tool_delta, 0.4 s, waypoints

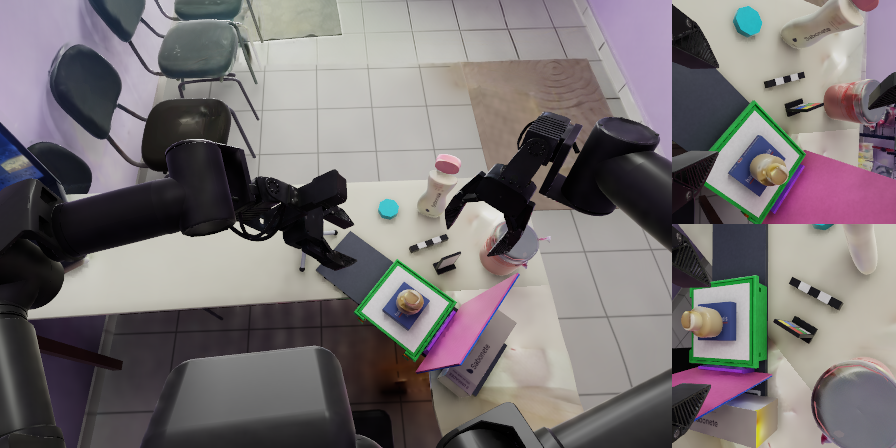R 256 707 319, -22 94 -27, 77 0 -63, 84. L 28 741 326, 64 77 3, 5 -1 -100, 75. Camera 919, 0 89 45, 100 0 0

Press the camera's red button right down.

R500500500500500500501 L454425382516501483501
